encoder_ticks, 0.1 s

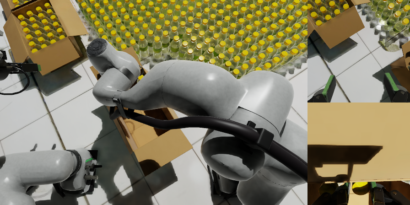R joints 57 25 -1 -104 0 128 27, 365 148 163, 0 0 -100, 50 -87 0, 37. L joints 5 -63 7 -161 2 127 10, 349 446 403, 48 1 -88, 1 -100 0, 91. Camera 59 -45 929, 28 4 -96, 1 -100 -4
2693,2328,2036,869,2053,3510,2359,37,2101,1332,2125,219,2076,3490,2160,91

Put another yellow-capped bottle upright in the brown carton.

2693,2334,2036,879,2053,3501,2360,45,2101,1332,2125,219,2076,3490,2160,91
